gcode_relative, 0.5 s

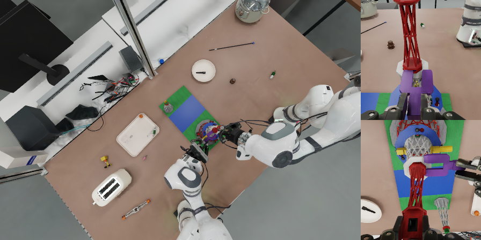R 307 -1 383, 50 -1 -87, 2 100 0, 25. L 300 92 261, 1 -87 -49, -100 -1 -1, 17. Camera 409 205 1181, 10 -9 -99, -68 -74 0

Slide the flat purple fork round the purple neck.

T1 G91 G1 X0.3 Y0.2 Z0.1 A0.0 B-0.1 C-0.1 S0.0
T2 G91 G1 X0.3 Y-0.5 Z0.3 A0.0 B0.0 C0.0 S0.3
